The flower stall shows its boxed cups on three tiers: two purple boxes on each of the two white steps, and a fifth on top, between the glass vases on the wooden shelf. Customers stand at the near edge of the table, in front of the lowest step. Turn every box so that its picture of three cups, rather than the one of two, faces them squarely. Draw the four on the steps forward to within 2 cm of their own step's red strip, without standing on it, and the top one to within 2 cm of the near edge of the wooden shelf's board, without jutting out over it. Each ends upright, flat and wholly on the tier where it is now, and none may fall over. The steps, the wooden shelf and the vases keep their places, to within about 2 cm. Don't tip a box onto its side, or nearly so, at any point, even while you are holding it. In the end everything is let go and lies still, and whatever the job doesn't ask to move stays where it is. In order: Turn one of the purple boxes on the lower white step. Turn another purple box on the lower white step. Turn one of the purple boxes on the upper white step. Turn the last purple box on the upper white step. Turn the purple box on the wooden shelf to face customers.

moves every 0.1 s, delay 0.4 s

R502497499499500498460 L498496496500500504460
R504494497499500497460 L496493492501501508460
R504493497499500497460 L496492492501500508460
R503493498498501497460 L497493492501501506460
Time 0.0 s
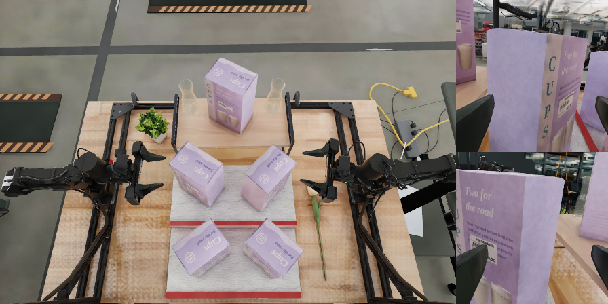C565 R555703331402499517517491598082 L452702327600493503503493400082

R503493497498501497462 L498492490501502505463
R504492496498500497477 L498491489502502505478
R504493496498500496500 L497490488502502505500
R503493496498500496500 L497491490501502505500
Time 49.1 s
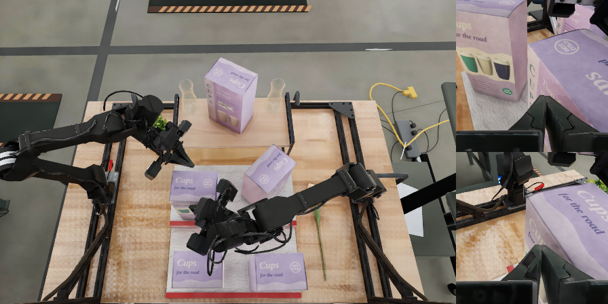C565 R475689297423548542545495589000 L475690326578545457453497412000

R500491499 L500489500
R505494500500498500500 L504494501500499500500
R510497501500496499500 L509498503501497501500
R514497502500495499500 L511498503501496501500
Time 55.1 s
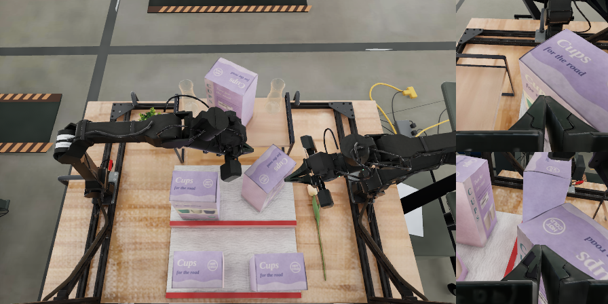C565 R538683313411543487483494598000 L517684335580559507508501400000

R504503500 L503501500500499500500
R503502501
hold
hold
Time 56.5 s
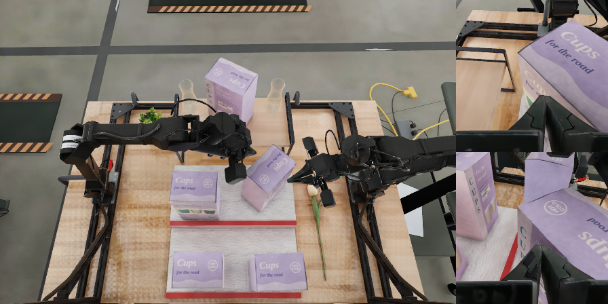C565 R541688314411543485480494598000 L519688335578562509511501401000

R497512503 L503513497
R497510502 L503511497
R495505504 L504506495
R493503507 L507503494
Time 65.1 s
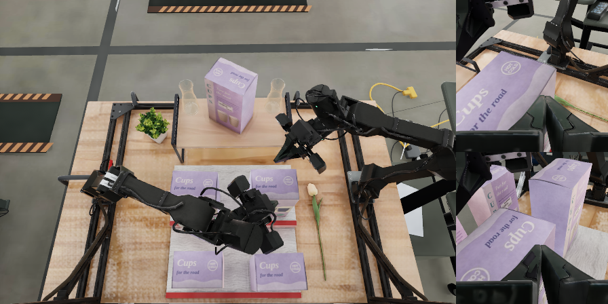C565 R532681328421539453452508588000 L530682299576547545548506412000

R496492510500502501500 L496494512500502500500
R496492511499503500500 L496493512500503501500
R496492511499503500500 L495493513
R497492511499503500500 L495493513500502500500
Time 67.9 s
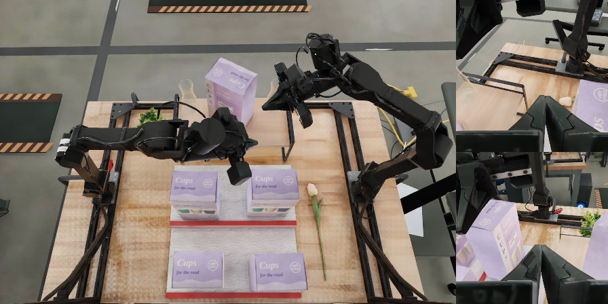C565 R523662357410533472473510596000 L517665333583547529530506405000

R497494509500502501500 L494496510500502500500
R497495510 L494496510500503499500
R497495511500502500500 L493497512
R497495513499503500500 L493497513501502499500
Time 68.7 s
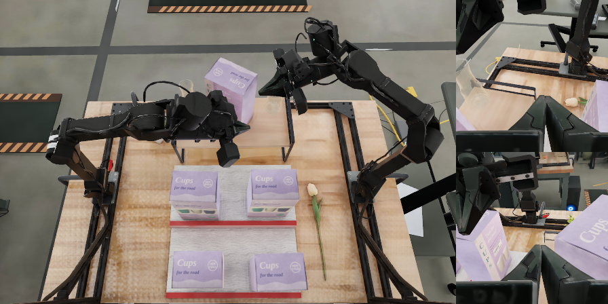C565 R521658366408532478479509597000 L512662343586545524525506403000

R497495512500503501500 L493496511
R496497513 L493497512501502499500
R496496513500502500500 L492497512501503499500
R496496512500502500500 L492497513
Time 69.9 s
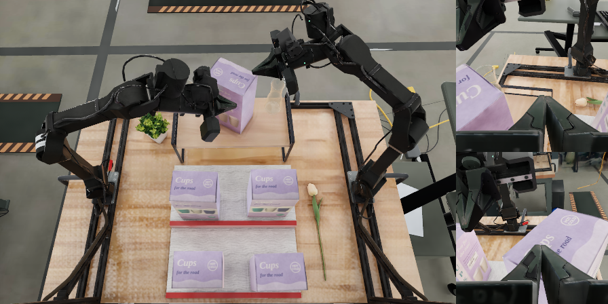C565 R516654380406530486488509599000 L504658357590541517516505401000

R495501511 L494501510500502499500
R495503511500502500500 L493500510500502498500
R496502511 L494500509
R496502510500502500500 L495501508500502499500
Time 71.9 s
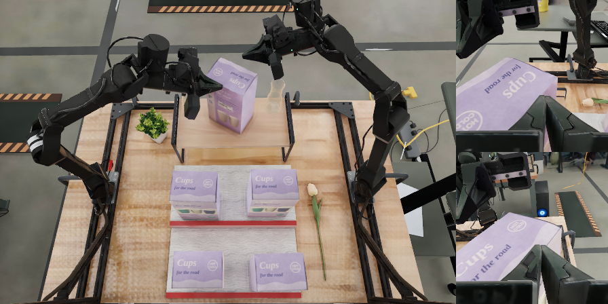C565 R511657395405530493496510599000 L495659371593534510509504400000

R499501502
R499500501
hold
hold
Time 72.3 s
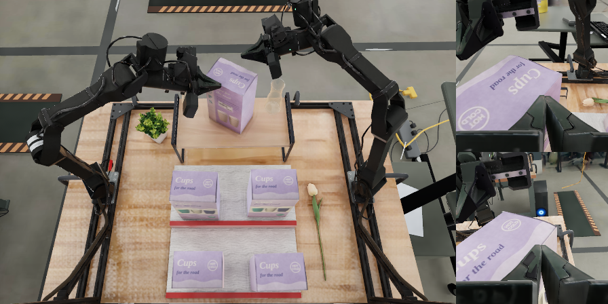C565 R510658397405530494497510599000 L494659372594533509508504400000

hold
hold
R500506499 L500505499
R501511498 L499508499
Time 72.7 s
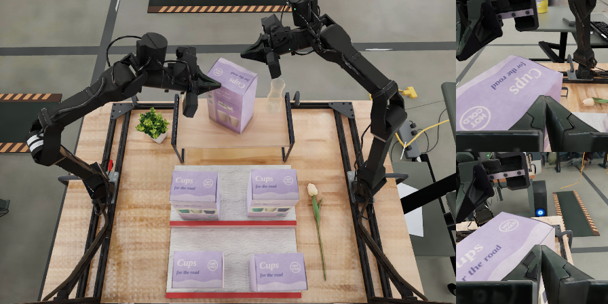C565 R510658397405530494497510599000 L494659372594533509508504400000

R502516499 L499511499
R502511500 L499508499
R501511499 L500509500
R500513499 L500512501
R499515499 L501515500
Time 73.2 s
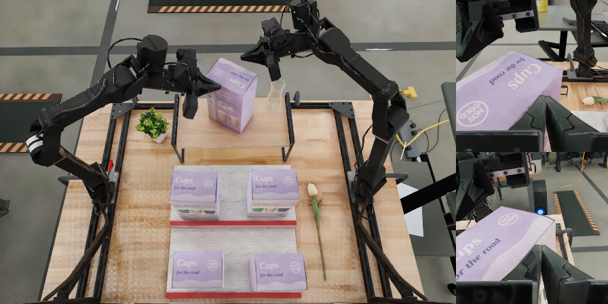C565 R510662397405530494497510599000 L494662372594534509508504400000

R499511499 L500511500
R499510497 L501511503
R498512497 L502512504
R498511497 L502511503
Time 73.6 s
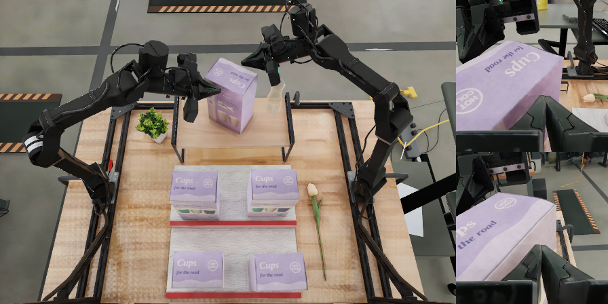C565 R511667396405530494497510599000 L494667372594534509508504400000

R497506494 L503507506
R495502491 L505503509
R494499490 L506501510
R494499491 L506498509
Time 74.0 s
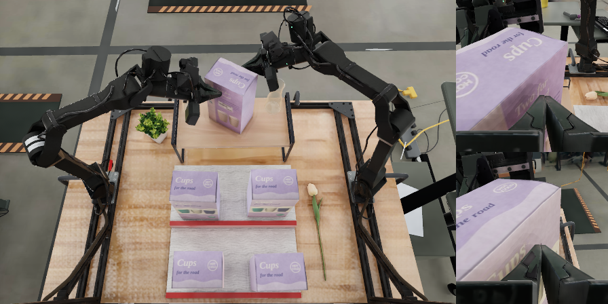C565 R510672395405530494497510599000 L495671373594533509508504400000

R496495492 L503495507
R497492493 L501492505
R499491493500500501500 L499492505501500500500
R500493491501501501500 L497493505
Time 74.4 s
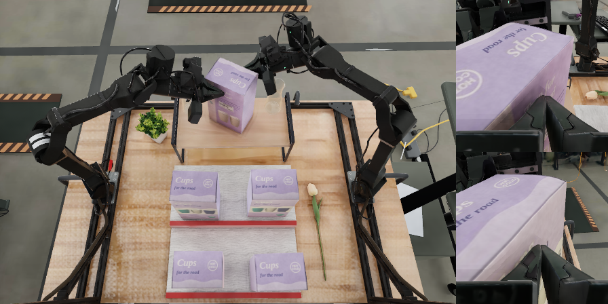C565 R509672394405531497500510600000 L497672375594534506505503400000

R502496489501503499500 L495495506500501499500
R504496488501504498500 L493497506500503498500
R505496485501505498500 L492498507500504498500
R505496483501506498500 L492499508499504499500
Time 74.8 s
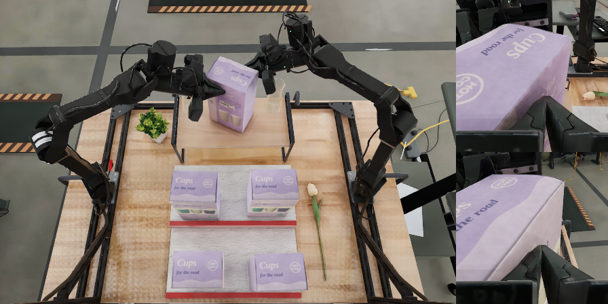C565 R509670394405531500503510599000 L497670375594534504503503400000

R504496483501506497500 L493498509498503499500
R503496483501505497500 L494499509498503499500
R502496483501504497500 L496498508498504499500
R502496482501504498500 L497499508498504500500
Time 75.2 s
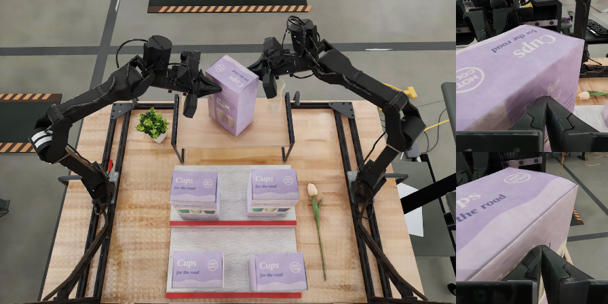C565 R512670391407535510513507599000 L494668376595532498498501400000

R500496482501503498500 L498499508499504500500
R500497483501503498500 L499499508499504499500
R498496484501503499500 L501498506499505499500
R496496485501504499500 L503499505498505499500
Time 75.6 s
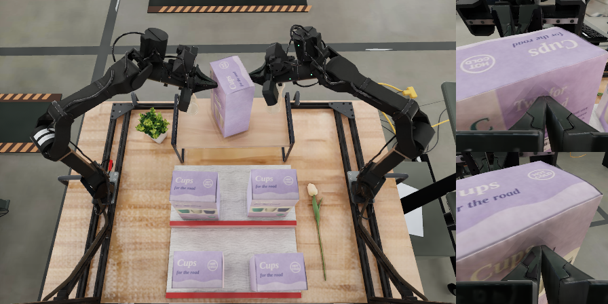C565 R514669385410540518522505597000 L492668380595531492493498400000

R496497487501504499500 L505498503499505498500
R495497487501504499500 L505498503499505498500
R494497487501503500500 L506498501499506498500
R494496487501503501500 L507498500499507497500
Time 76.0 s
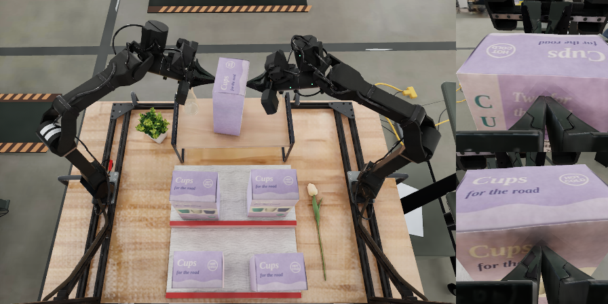C565 R514668379413543523526503596000 L491668384595530488488496401000

R494496489502504501500 L507498499500507497500
R494497491502505501500 L508497497500507497500
R496497496502503501500 L505498496500505498500
R496497496501503501500 L505498495499505498500
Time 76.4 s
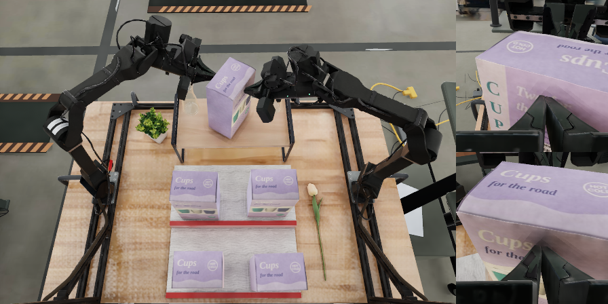C565 R511668372414544526529501596000 L493668386594528482483495402000

R496497496502504501500 L506497495499506497500
R496497496502503501500 L506497495500506497500
R496497497501503501500 L505497494500506497500
R496498497501504501500 L505497494499506498500
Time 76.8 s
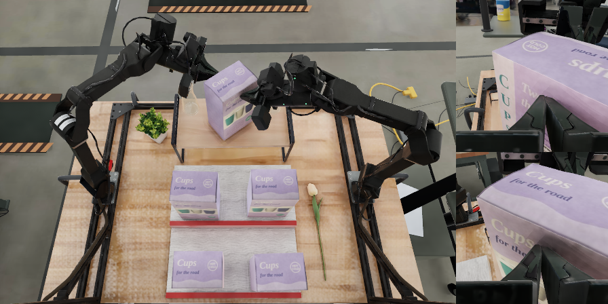C565 R509668369415543530533499594000 L495668386594525477477495403000

R496497497502504501500 L505497494499506498500
R497498499502503501500 L504497494499505498500
R498497500501503501500 L503497494499505498500
R498497500501503501500 L504497493500505498500
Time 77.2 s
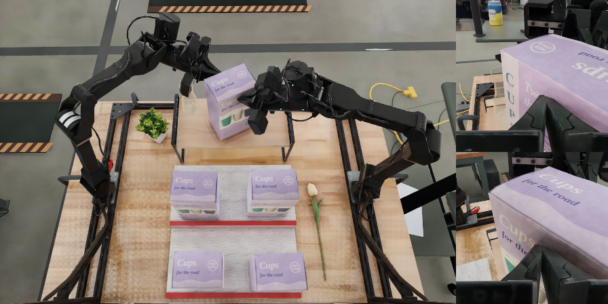C565 R507667365416542533536498593000 L497668386593522470471495405000

R498498499501503501500 L504497493500504498500
R498498500501503500500 L504497494499504499500
R498498500501503500500 L503498494499505499500
R499498501501503500500 L502497495499504499500
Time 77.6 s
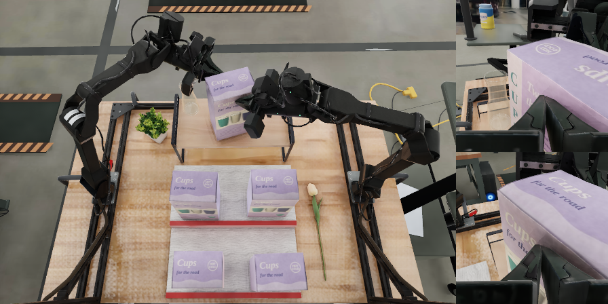C565 R506667364416541536538496592000 L499667385592520465466494406000

R499497501501503501500 L503497494500504498500
R499497501501503501500 L503497493499504498500
R498497500501503501500 L503497493499505499500
R498497499501504500500 L503498494499505499500
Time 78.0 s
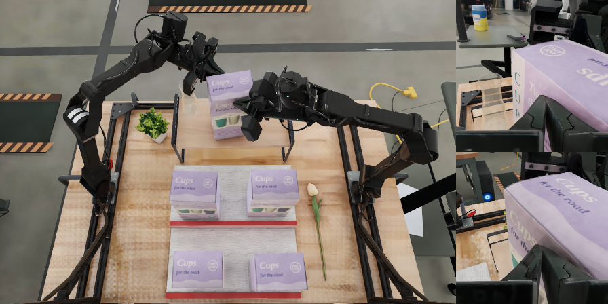C565 R505667362417541538540495591000 L500667385590519462462493408000

R499497501501503500500 L503497494499504499500
R499497501501503501500 L503498494499503499500
R499498501501503500500 L503497494499504499500
R500498502 L501497495499503499500
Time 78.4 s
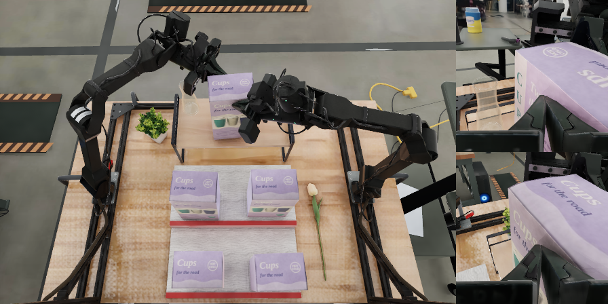C565 R503667361418541541543494590000 L501667384589517458458493409000

R501497503 L500497495
R501498503 L500498496
R501498504 L500498496
R501498504 L500497496
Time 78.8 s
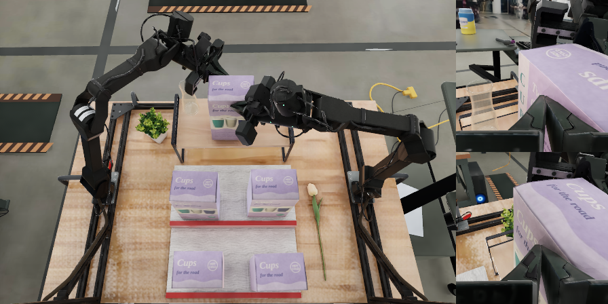C565 R503667360420541543544493589000 L502667383588516455455491411000

R501498503 L500497497
R501498503 L500498497
R501499503 L500498497
R501499503 L500498497
R501499503 L500498497
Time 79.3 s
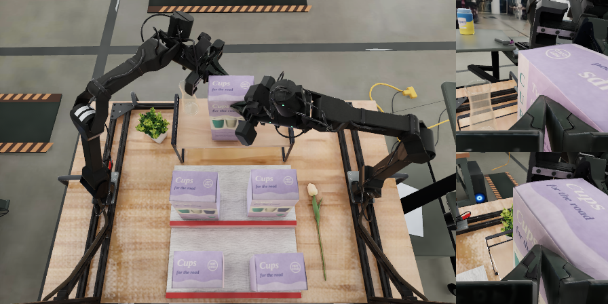C565 R503667360420541543544493589000 L502667383588516455456491411000

R501499503 L500498497
R501499503 L500498497
R501499503 L500498497
R501499503 L500498497
R501499503 L500498497
R501499500 L500498494
R501499497 L500498491
R501500496 L500498490
R501500497 L500499491
R501503500 L500501493
R501505501 L500504495
R502507503 L501506497
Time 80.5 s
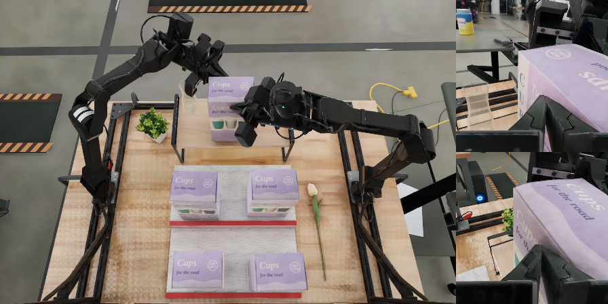C565 R503666358419541543544493589000 L502667381588516455455492411000

R502507503 L501505497
R502504497 L501502503
R501501491 L500501509
R501501493 L500499507
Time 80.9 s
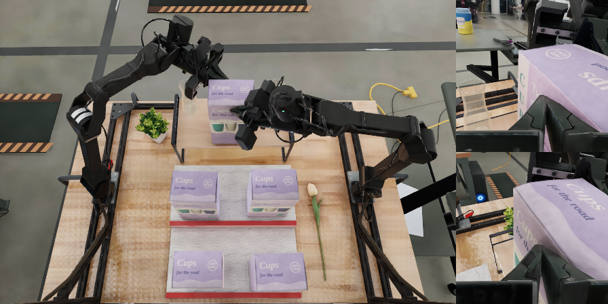C565 R503669357419541543544493589000 L502669380588516455456492411000

R500497493 L500497508
R500495491 L500495510
R500489492 L500491508
R500488495 L500488505
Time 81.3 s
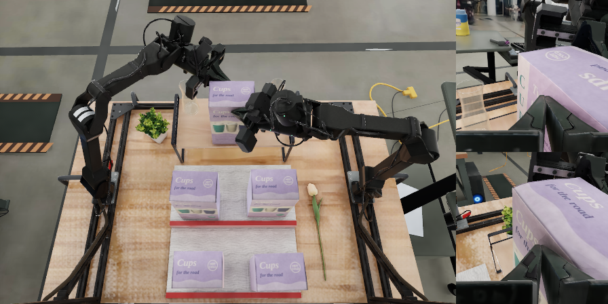C565 R503669356420540545546492588000 L502669381587515452453492412000

R500488497 L500489503
R499488498 L500489502
R499487498 L500488502
R500485498 L499486502
